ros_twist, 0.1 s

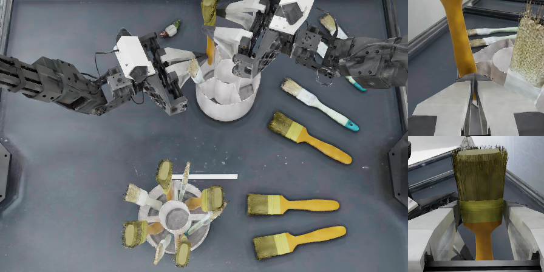R 233 -24 204, 39 92 -11, 90 -40 -16, 37. L 204 3 110, 41 -90 -12, -91 -42 1, 0. Camera -148 -4 822, 28 0 -96, -1 -100 0

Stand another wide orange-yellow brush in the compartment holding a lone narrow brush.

right_twist: {linear: {x: -0.003, y: -0.001, z: -0.065}, angular: {x: 0.00, y: 0.00, z: 0.00}}
right_gripper: {position: 0.000}
left_twist: {linear: {x: 0.000, y: 0.000, z: 0.000}, angular: {x: 0.00, y: 0.00, z: 0.00}}
left_gripper: {position: 0.000}
